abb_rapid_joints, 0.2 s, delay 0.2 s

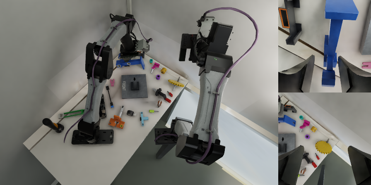R joints -16 57 74 -50 -14 -8, 274 -245 304, 84 1 -54, 0 -100 -2, 87. L joints -20 137 128 -75 13 73, 447 40 72, 1 -24 -97, -100 6 -3, 46. Camera -192 -8 837, 47 -2 -88, -2 -100 1
T_ROB_R: MoveAbsJ [-15.8,57.0,73.5,-50.2,-13.9,-7.9], vmax, fine, tool0;
T_ROB_R: g_MoveTo 87.0;
T_ROB_L: MoveAbsJ [-19.6,137.1,127.8,-75.4,13.1,73.4], vmax, fine, tool0;
T_ROB_L: g_MoveTo 46.2;

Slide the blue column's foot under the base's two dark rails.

T_ROB_L: MoveAbsJ [-20.3,138.1,128.4,-76.7,14.2,74.2], vmax, fine, tool0;
T_ROB_L: g_MoveTo 45.7;
